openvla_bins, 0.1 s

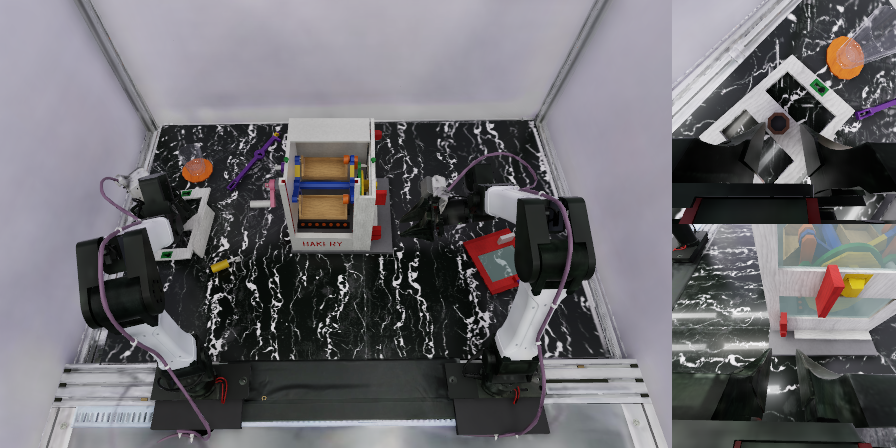R 164 4 1012, -96 11 25, 3 -87 49, 34. L -408 -16 1071, -40 -21 89, 73 -66 18, 52. Camera 959, -1 -52 -86

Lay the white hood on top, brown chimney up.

128 128 128 128 128 128 103 128 128 128 128 128 128 153
